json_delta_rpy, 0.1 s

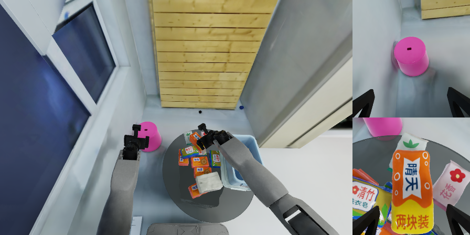R 612 -102 129, 43 32 -85, 60 -80 0, 82. L 590 297 202, 78 9 -62, -1 -99 -15, 89. Base. Camera 157 60 943, 62 1 -78, 1 -100 -1

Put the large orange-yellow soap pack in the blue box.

{"right": {"position": {"x": 4.1, "y": 1.5, "z": -4.5}, "rotation": {"roll": 0.0, "pitch": -0.2, "yaw": 0.2}, "grip": 0.92}}
